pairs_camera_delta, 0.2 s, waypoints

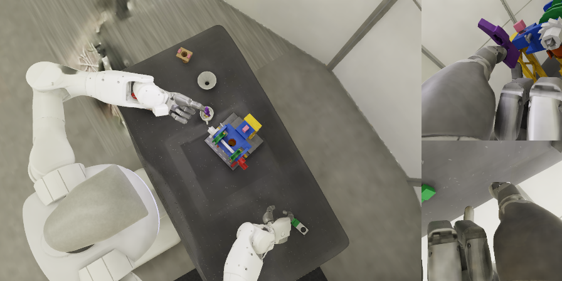R 273 283 1185, 9 -27 96, -91 -41 -3, 38, tips -51 -74 197, -47 -118 196, -23 -77 97, -4 -81 91, 15 -88 82. L -17 -104 1052, 87 40 -29, 20 25 95, 18, tips -42 84 195, -41 110 194, -21 75 100, -1 76 94, 18 83 84. Camera 1322, 0 -16 -99

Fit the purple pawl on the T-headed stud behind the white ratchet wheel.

R: position x=+38 y=+33 z=+19 rotation rx=-1.6 ry=+5.5 rz=+9.2 grip=+2 thumb thumb_x=+0 thumb_y=+0 thumb_z=+0 index index_x=+0 index_y=+0 index_z=+0 | L: position x=+34 y=+27 z=+35 rotation rx=+5.7 ry=-10.7 rz=+1.2 grip=-18 index index_x=+0 index_y=+0 index_z=+0
